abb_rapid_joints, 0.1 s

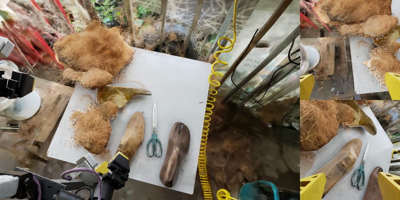R joints 84 100 68 -34 52 11, 171 53 144, 82 17 -55, 54 -57 62, 68. L joints 12 77 97 -81 6 10, 282 353 308, 49 0 -87, 0 -100 0, 94. Camera 158 -73 762, 36 12 -93, 31 -95 0
T_ROB_R: MoveAbsJ [83.8,99.8,68.5,-33.7,52.4,11.5], vmax, fine, tool0;
T_ROB_R: g_MoveTo 68.4;
T_ROB_L: MoveAbsJ [12.3,77.3,97.3,-81.4,6.2,10.5], vmax, fine, tool0;
T_ROB_L: g_MoveTo 94.4;

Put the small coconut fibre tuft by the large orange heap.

T_ROB_R: MoveAbsJ [85.7,101.8,64.9,-13.6,57.5,-8.8], vmax, fine, tool0;
T_ROB_R: g_MoveTo 67.7;
